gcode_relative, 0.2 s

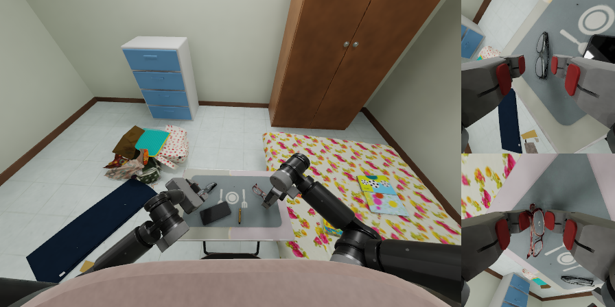R 431 -207 29, 13 3 -99, -72 69 -8, 23. L 472 160 71, 52 -10 -85, -69 -64 -35, 63. Base. Camera 78 2 829, 65 -1 -76, -1 -100 0

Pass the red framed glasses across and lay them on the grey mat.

T1 G91 G1 X-3.1 Y-10.1 Z-5.1 A-0.3 B1.3 C-4.0 S22.5
T2 G91 G1 X0.0 Y0.0 Z0.0 A0.0 B0.0 C0.0 S61.9
